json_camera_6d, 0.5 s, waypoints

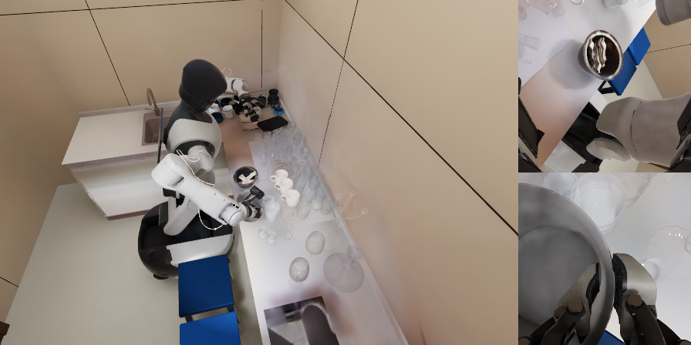R 3 195 1351, 53 6 85, 72 50 -49, 10. L -46 -347 1721, 32 93 -18, -39 -5 -92, 120. Camera 1348, 0 -68 -74
{"right": {"position": [0.003, 0.195, 1.351], "rotation": [0.449, -0.866, -0.219, 0.719, 0.496, -0.488], "gripper": 0.010}, "left": {"position": [-0.046, -0.347, 1.721], "rotation": [0.865, -0.361, -0.349, -0.390, -0.046, -0.920], "gripper": 0.120}}

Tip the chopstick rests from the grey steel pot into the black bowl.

{"right": {"position": [0.006, 0.207, 1.341], "rotation": [0.516, -0.825, -0.230, 0.665, 0.555, -0.500], "gripper": 0.000}, "left": {"position": [-0.046, -0.346, 1.721], "rotation": [0.865, -0.361, -0.349, -0.390, -0.047, -0.920], "gripper": 0.120}}
